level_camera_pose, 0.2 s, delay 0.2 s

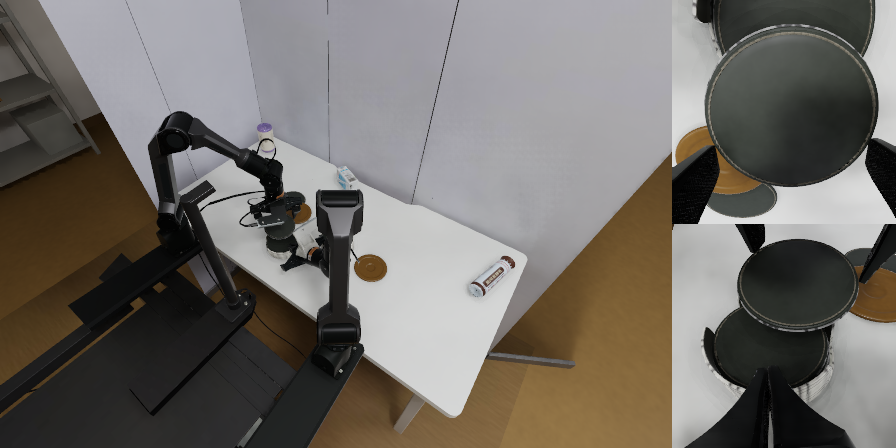R -140 842 657, -62 49 61, 70 0 71, 0. L -193 813 764, -7 98 18, -96 -2 -27, 98. Camera 890, 0 74 67, 100 0 0
R465710414438549561570500571000 L452703441493598518404498473098

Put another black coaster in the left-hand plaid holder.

L452703439495598520402500478080
